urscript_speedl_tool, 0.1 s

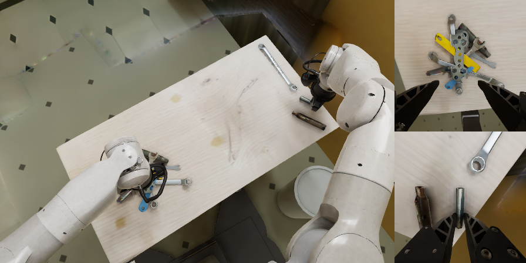R 420 955 433, 5 100 -3, 48 0 88, 14. L -158 879 140, -1 100 0, 92 1 39, 82. Camera 972, 0 95 33, 100 0 0

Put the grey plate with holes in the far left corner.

speedl(in_tool([0.000, 0.000, 0.000, 0.00, 0.00, 0.00]), a=5) # right
rq_move(255) # right
speedl(in_tool([-0.002, 0.000, 0.114, 0.00, 0.00, 0.00]), a=5) # left
rq_move(70) # left
